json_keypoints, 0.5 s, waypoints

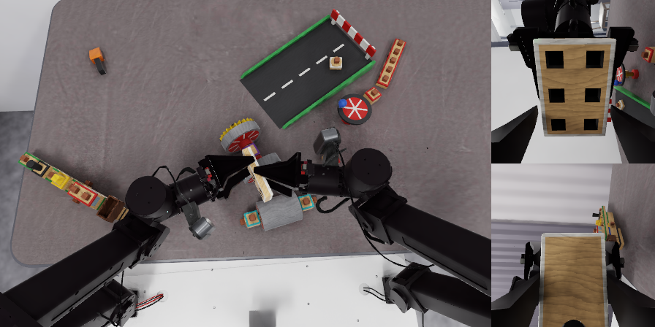R 225 -2 206, 14 99 -2, 5 -3 -100, 63. L 244 20 207, 36 -93 4, 5 -3 -100, 75. Camera 76 32 765, 30 -1 -95, -5 -100 0
{"right": {"points": [208.1, -120.8, 208.6, 223.3, -0.8, 247.4, 227.7, -3.3, 164.5]}, "left": {"points": [201.1, 131.5, 201.3, 246.8, 18.4, 158.8, 242.0, 21.0, 254.2]}}

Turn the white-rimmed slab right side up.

{"right": {"points": [207.0, -121.2, 209.5, 224.3, -1.9, 227.1, 226.2, -3.4, 185.1]}, "left": {"points": [202.2, 185.7, 205.5, 252.9, 76.4, 158.6, 261.7, 81.9, 254.4]}}
